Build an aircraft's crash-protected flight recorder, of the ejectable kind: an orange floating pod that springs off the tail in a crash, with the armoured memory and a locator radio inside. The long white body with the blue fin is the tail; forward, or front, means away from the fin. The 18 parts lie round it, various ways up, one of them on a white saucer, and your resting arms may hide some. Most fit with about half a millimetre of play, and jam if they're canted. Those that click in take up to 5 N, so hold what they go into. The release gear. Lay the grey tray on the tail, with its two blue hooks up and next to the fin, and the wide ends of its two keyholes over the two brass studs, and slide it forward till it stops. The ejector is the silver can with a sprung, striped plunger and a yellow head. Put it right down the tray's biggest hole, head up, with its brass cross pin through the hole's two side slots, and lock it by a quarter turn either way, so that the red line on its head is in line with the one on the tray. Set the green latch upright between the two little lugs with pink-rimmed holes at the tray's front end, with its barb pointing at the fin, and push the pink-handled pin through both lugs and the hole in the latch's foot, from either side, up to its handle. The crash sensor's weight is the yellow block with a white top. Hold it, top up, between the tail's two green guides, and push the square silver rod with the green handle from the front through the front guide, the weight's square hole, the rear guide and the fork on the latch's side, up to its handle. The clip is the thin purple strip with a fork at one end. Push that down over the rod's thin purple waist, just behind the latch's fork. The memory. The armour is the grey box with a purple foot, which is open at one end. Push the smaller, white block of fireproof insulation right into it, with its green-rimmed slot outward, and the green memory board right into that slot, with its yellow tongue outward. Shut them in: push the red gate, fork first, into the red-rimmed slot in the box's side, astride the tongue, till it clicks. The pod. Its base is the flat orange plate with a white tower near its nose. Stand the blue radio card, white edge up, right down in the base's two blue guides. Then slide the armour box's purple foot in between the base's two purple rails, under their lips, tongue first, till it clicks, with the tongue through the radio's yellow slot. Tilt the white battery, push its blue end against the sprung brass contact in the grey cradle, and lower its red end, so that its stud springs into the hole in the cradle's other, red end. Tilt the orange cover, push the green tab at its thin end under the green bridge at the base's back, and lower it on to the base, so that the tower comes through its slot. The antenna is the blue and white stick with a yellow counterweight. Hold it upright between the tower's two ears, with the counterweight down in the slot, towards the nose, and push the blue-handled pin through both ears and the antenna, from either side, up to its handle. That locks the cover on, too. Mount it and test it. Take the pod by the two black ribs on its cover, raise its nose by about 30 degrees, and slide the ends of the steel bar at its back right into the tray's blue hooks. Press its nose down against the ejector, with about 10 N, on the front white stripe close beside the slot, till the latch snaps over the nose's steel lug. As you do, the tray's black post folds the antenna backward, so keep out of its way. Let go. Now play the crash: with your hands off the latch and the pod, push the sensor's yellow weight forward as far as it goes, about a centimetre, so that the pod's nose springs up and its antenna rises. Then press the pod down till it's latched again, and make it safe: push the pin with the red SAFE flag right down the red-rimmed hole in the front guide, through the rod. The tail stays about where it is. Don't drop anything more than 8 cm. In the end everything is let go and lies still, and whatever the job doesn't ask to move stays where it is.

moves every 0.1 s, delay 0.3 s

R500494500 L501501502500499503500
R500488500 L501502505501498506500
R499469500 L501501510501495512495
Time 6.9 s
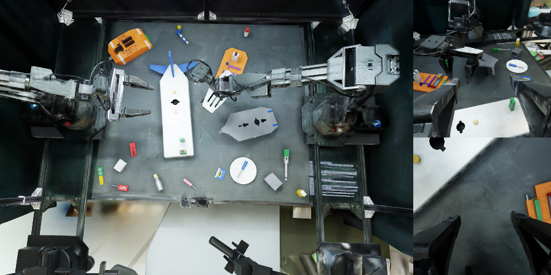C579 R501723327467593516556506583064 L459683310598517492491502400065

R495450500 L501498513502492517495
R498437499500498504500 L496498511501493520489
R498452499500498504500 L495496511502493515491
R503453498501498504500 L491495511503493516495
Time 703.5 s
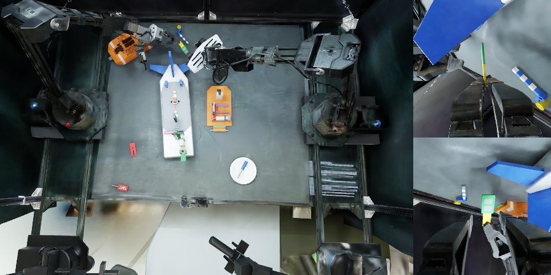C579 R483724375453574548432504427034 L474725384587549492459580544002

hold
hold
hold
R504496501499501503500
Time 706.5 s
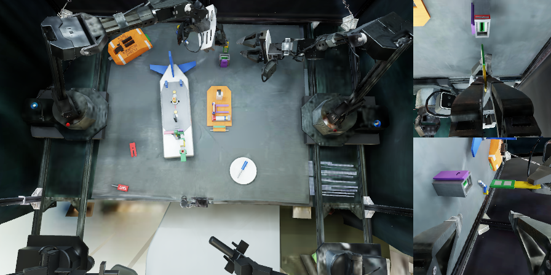C579 R529719375408534518468407516060 L517707371555584496505501600002

R504512500495502499500 L504497501
R504512500495502499500 L504498501
R504512500495502499500 L504498501
R504512500495502499500 L504498501
R504512500495502499500 L504498501
R504512501495502499500 L504498501
R503508501496502499500 L504497500
R502505500497501500500 L503496501
R502504500 L503497501
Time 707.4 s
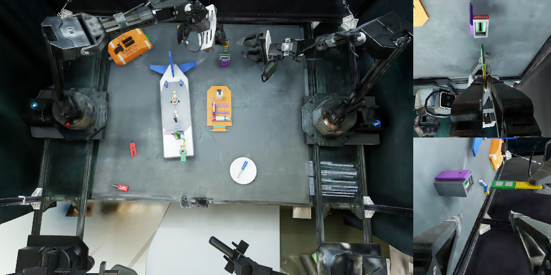C579 R529720375408535518468407517060 L517707371555584497505501600002

R502504500 L503497501
R502504500 L503497501
R502504500 L503497501
R501504499 L503497500
R501504499 L502498500
R501504499 L502498499
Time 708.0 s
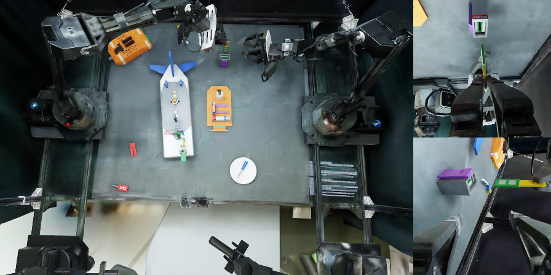C579 R530721375408535518468407519060 L517707371555583497505500600002

R501504499 L502498499
R501504499 L502498499
R501503500 L502498499
L502498499
L502499499
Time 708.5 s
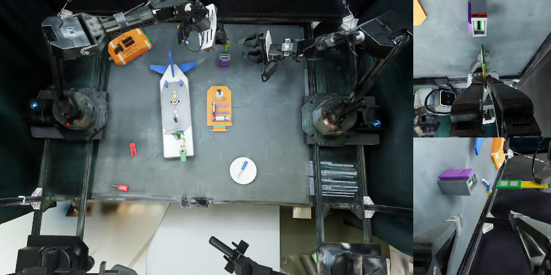C579 R530721375408535518468407519060 L518707372555583497505500600002

hold
hold
hold
hold
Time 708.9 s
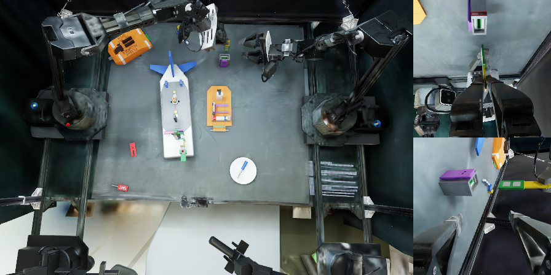C579 R530722375408536518468407520060 L518706372556583497505500600002

L500502500
L500504500
L499508500
L498512499
L497514498
L497514497500499502498
L496514497
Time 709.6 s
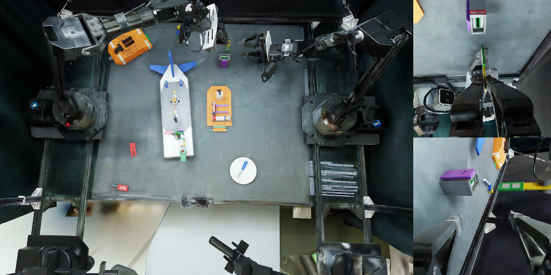C579 R530722375408536518468407521060 L519707372556583498505499600002

L496515497
L497513497
L496512498
L496509498
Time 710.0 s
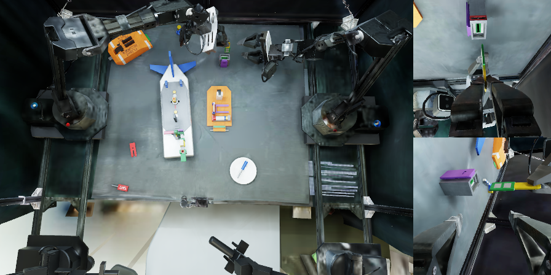C579 R530722375408536518468407521060 L519710372556583499504498600002

L496507498
L497506498
L497506498
L497506498
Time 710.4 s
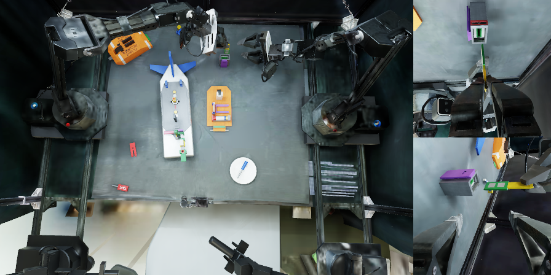C579 R530722375408536518468407521060 L518712372556583499503499600002

L497505498
L497505498
L497505498
L497504498
L498503499
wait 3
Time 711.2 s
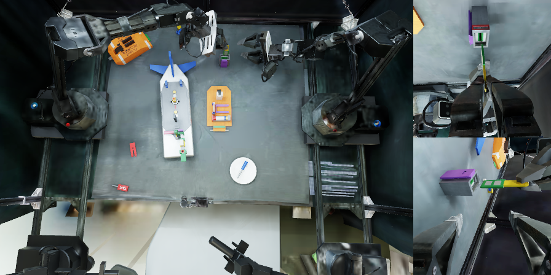C579 R530722375408536518468407521060 L518713371555583499504499600002

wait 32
L499504500
L499505501
L499508499
L499509499500499501498
L499510499
L499510500
L499509499
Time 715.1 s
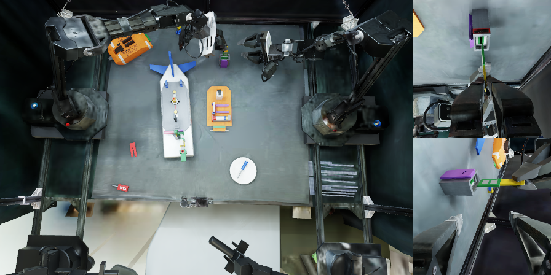C579 R530722375408536518468408521060 L517715371555583499504499600002

L500508499
L500507498
L500507498
L500507498
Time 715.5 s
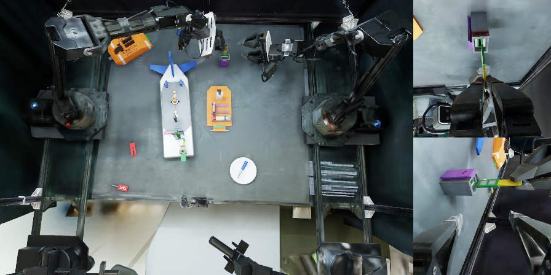C579 R530722375408536518468408521060 L517716371555583500504498600002

L500507498
L500507498
L500505498
L500503498
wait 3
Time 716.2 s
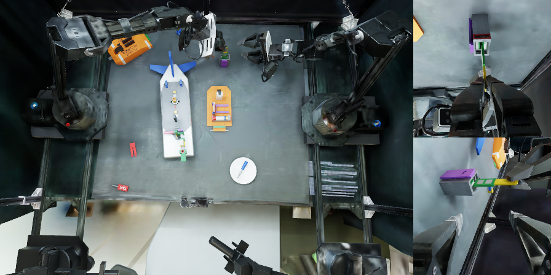C579 R530722375408536518468408521060 L517717371554584499503499600002

hold
L500503500
L500504500
L500505500
L500505500
L500505500
L500505500
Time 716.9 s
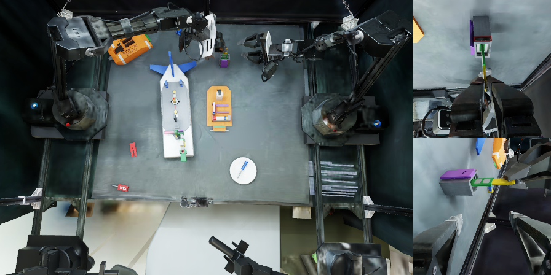C579 R530722375408536518468408521060 L517718371554584499503499600002

L500504500
L500505500
L501505500
L501505501
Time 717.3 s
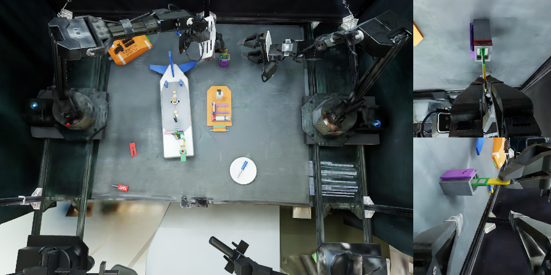C579 R530722375408536518468408521060 L517720371554584499503499600002

L500504500
L500503500
L500503500
L501503501
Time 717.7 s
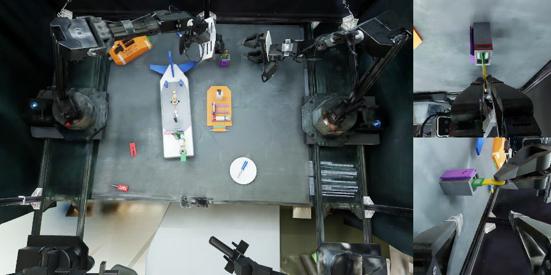C579 R530722375408536518468408521060 L517722371554584499503499600002

L500503501
L500500500
L500500500
hold
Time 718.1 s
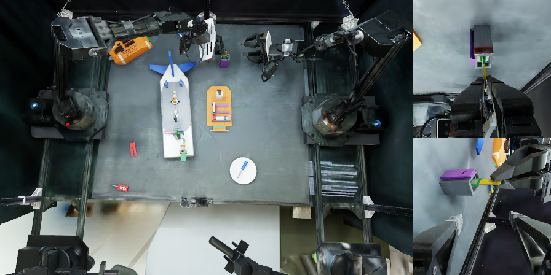C579 R530722375408536518468408521060 L517723371554584499503499600002

hold
hold
hold
hold
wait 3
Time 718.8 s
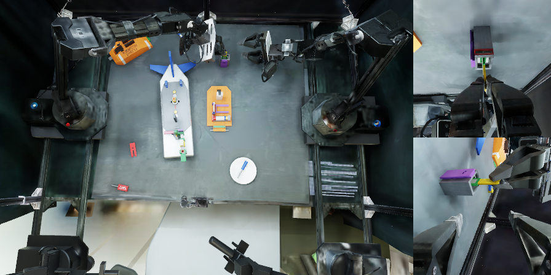C579 R530722375408536518468408521060 L517723371554584499503499600002

L500502501
L500505501
L499508501
L499509501
L499510501
L498509501
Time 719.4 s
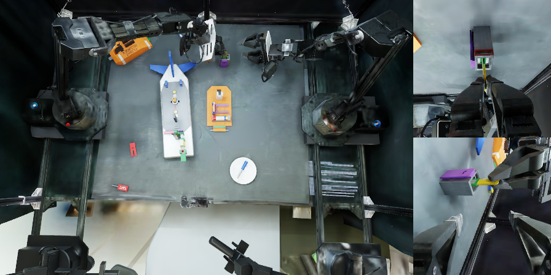C579 R530722375408536518468408521060 L517724371554584499503499600002

L498507501
L498506501
L498506500499500501498
L498506500
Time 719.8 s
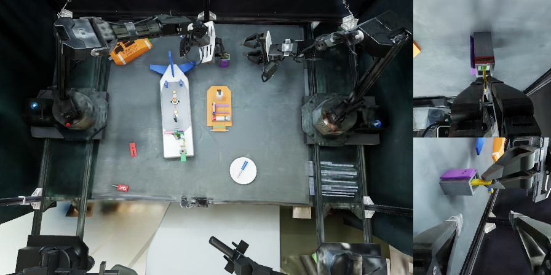C579 R530722375408536518468408521060 L517727371554584499503499600002

L498505500
L498504500
L499502501
L501500501500500500498
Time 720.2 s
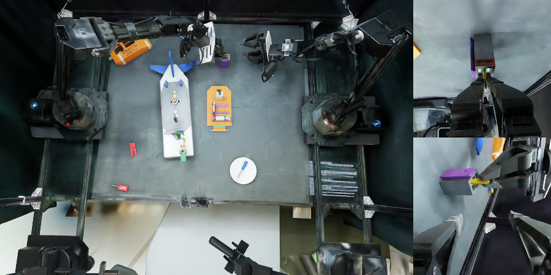C579 R530722375408536518468408521060 L517727370555584499504499600002

L501499502
L501499502
hold
L501499502
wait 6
R496497496499501498500 L500500501500500500520
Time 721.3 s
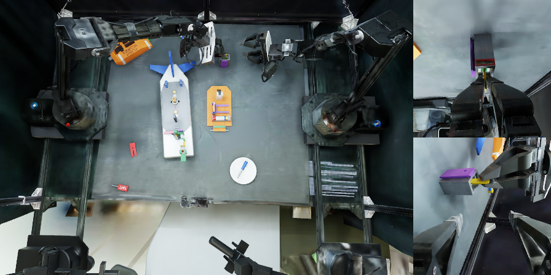C579 R530722375408536518468408521060 L517727370554584499504499600002

R492495492498502496500 L500500501500500500520
R485484476496505494500 L500497501500499499514
R480476462494508491500 L500494501
R481470450490510492500 L500484501
R486469446487512493500 L500476501
R496468446484515494500 L496461498501501499500
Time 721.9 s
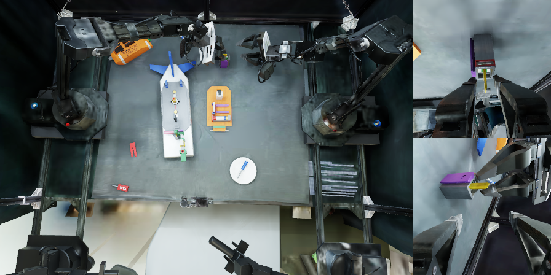C579 R528720371412542522464411527060 L517728370554584499504499600021

R502467447481516495500 L492451495502502499500
R511467449478518497500 L475458482502505502500
R517465453478519497500 L460469470503508504500
R525465457476519496500 L447483458504511506500
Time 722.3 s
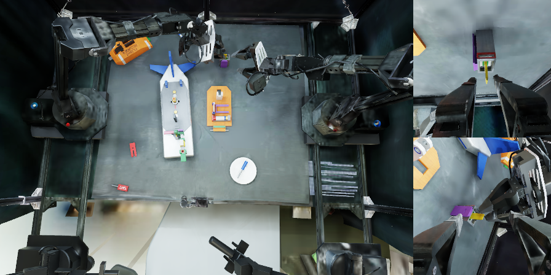C579 R524710353421555527463422550060 L516722370553585498505500600021

R531464457470521496500 L442493449504514507500
R536463454468520496500 L442499445504516507509
R538465458470519495500 L442503444503517508509
R542467458471517493500 L442507443503518508510
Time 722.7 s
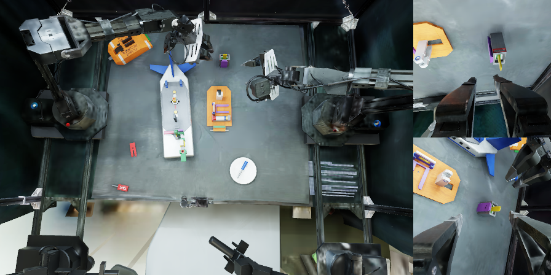C579 R532700338431566530476440577060 L502713361548588496514497599021

R545468456471514491500 L442510442503519508505
R543470456475509491500 L443512442502521507506
R541473457478505491500 L443514442502522508500
R527480469486501494500 L443517442502524508500
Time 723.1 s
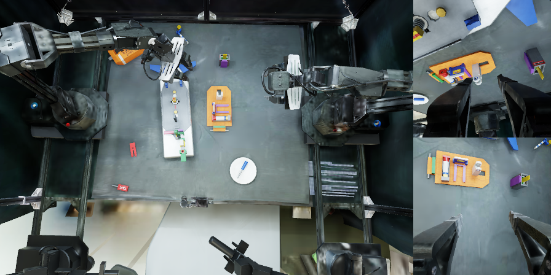C579 R547690323443580518497475597060 L482713342539592491535494594033

R515485480492499497500 L444519442503526508500
R505491491497498499500 L442521442503527508500
R500492495 L442521444503529507500
R497493498 L441523446503532507500
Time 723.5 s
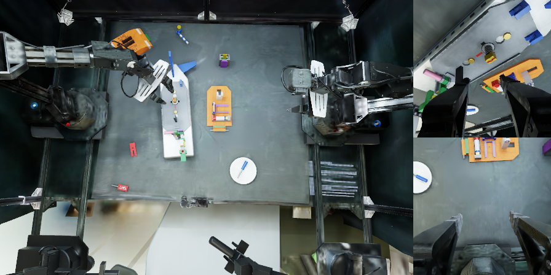C579 R560684311452588502504500600060 L463717322529594485559494580038

R496494498 L440525448503533508500
R496493498 L442525453504533508500
R496494498 L445525459504532507500
R496493499 L459520475503523505500
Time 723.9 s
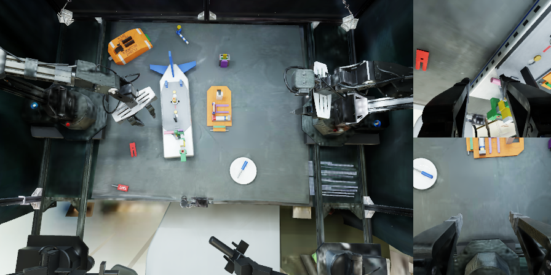C579 R562683309453588500504502600060 L445722302518596480584495554038

R496493499 L472515488503514504500
R496493499 L485510497502506503500
R496493499 L490508500502503503500
R496493499 L492508502501502503500
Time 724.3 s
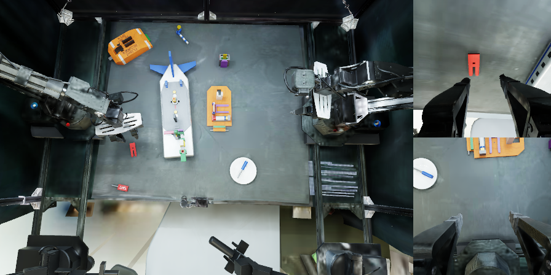C579 R562683309453588500504502600060 L430727288507598479597498522038

R497496499 L492508502501501503500
R497497499 L492508502501501503500
R497497499 L492508502501500503500
R497497499 L493507502501500503500
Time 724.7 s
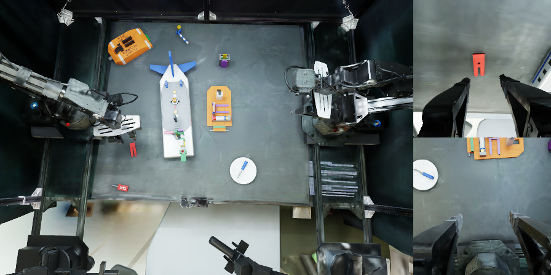C579 R562682309452588500504502600060 L428728287506598480598498519038

R497497499 L492507503501501503500
R497497499 L493507502501501503500
R498498499 L493507502501500503500
R498498500 L493507503502500503500
L493507503502500503500
L493507502501500503500
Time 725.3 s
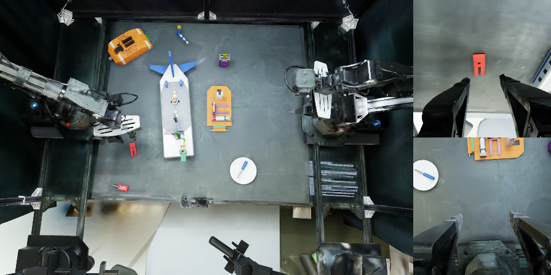C579 R561682309452588500503502600060 L428728287506598479598498518038

L493507502501500503500
L492507502501500504500
L493507502501501503500
L493507502501501503500
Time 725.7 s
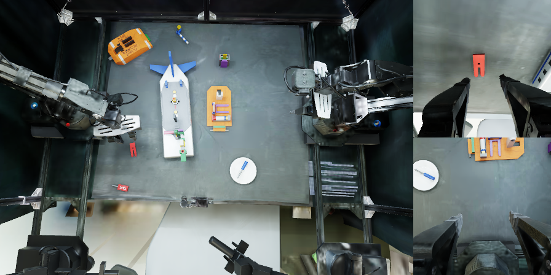C579 R561681309452588500503502600060 L428728288506598480598498519038

L493507502501500503500
L493507502501500503500
L493507502501500503500
L493507502501500503500
L493507502501500503500
L493507502501500503500
L493507502501501503500
L493507502501501503500
L494506502501500503500
L494506502501500503500
L494506502501500503500
L494505502
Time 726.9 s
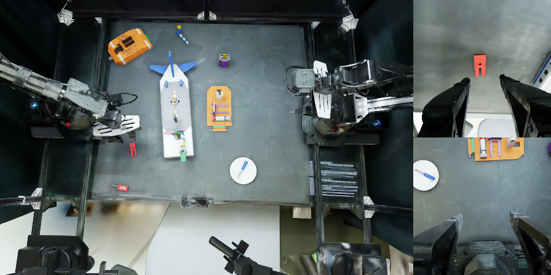C579 R561681309452588500502502600060 L428728288505598480598499519038

L494505502
L495505502
L496505502
L496505502
L495505502
L495505502
L495505502
L495505502
L495505502
L495505502
L495505502
L495505502
L496504502
L498503501
L499502501
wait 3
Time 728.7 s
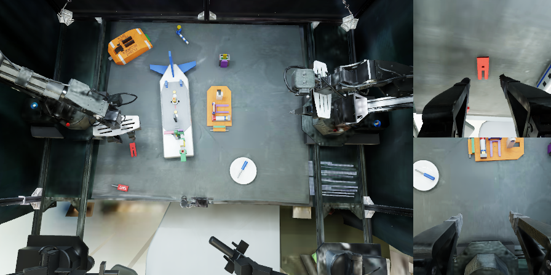C579 R561681309452588500502502600060 L427729288504598480598500518038

L500504500
L500507499
L501514498
L500517497
L500517497
L500515497
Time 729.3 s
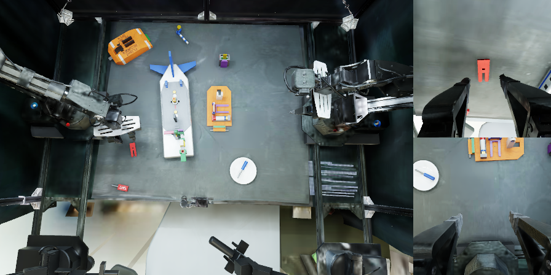C579 R561681309452588500502502600060 L427731288503598480598501519038

L500512497
L500510497
L500509497
L500509497
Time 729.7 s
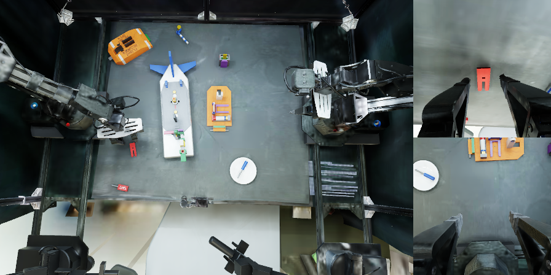C579 R561681309452588500502502600060 L427737288503598481598501519038

L499507498
L499505498
L498505498
L498504498
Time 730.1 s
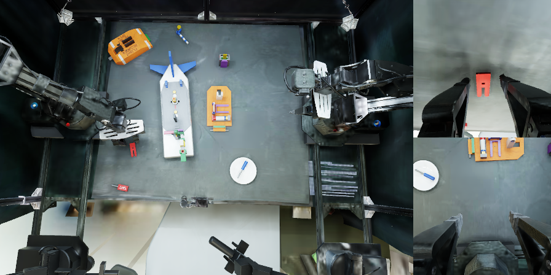C579 R561681309452588500502502600060 L428740287503598481598501519038

L498502499
hold
hold
hold
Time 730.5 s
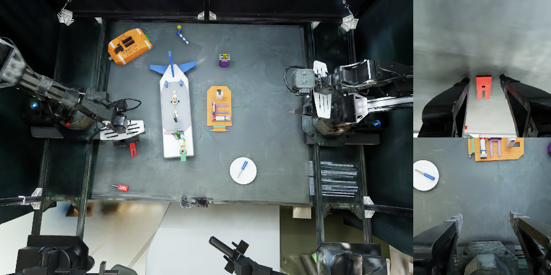C579 R561681309452588500502502600060 L428742287503598481598501519038

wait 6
L500502500
hold
hold
hold
L499507500
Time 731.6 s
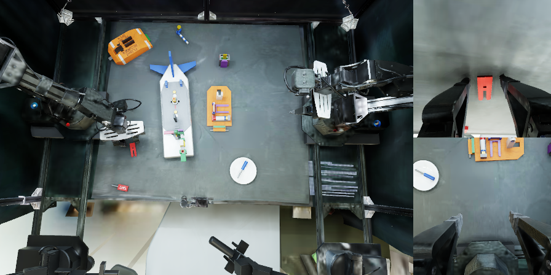C579 R561681309452588500502502600060 L427742287503598481598501519038

L499508500
L500505500
L499503501
L499502501
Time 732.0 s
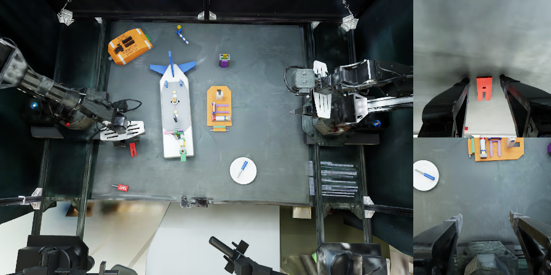C579 R561681309452588500502502600060 L428742286504598480598500519038

L499501501
L499500501501500500462
L499499501500500500462
L499500501500500501476
L499500501500500501481
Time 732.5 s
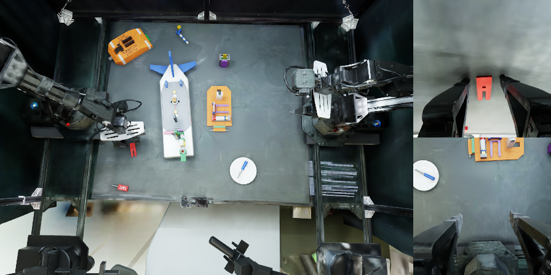C579 R561681309452588500502502600060 L428742286504598480598500518031

L499500501500500500481
L499500501500500501481
hold
hold
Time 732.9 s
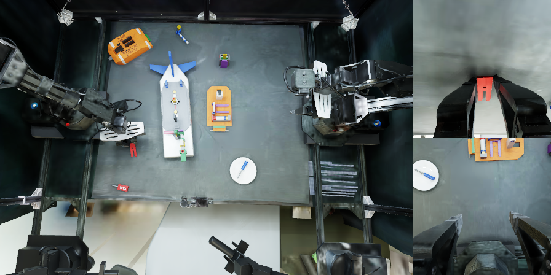C579 R561681309452588500502502600060 L427742286504598480598500518020

hold
L500501501
L500500500
hold
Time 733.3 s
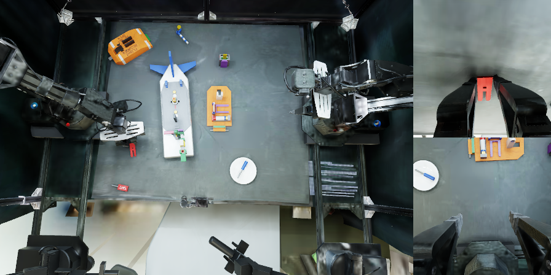C579 R561681309452588500502502600060 L427742286503598480598500517020

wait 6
R499501503499504500500 L500497500
R498504507497508499500 L501493500
R494507517493518499500 L506480504500497499490
R491512525490527499500 L513468507499494498490
R488515531487533499500 L528460522499483498490
R488519532485534499500 L538459535499474498490
R487520532484535500500 L546462549499469498490
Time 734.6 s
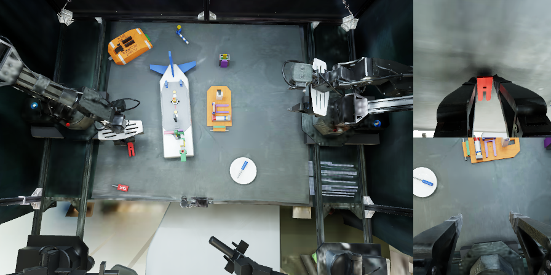C579 R559682312452588502516507598060 L426739287502598480598502520020

R487521532483535501500 L549466555500467498490
R486521531483534502500 L550470559500468498490
R485522531482534502500 L549474560501469499490
R485522530482533502496 L549478562501471499490
